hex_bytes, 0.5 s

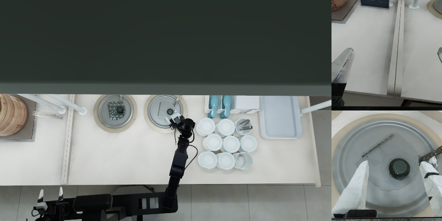R 36 1364 255, -52 43 74, 80 -4 59, 61. L -657 1302 -193, -10 16 98, 99 -1 11, 101. Camera 1618, 0 98 20, 100 0 0

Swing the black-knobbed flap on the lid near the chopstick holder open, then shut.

done
